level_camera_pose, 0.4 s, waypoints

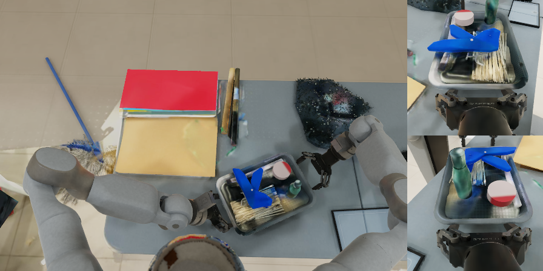R 351 1201 443, -57 78 -26, -40 1 91, 102. L 82 1206 328, 57 79 23, 39 -1 -92, 102. Camera 1253, 0 89 46, 100 0 0
R588800361443578474460501591102 L520802332557579523539499408102

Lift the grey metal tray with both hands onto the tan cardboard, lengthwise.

R585787361442577473458501591101 L523787335559577526540500408102
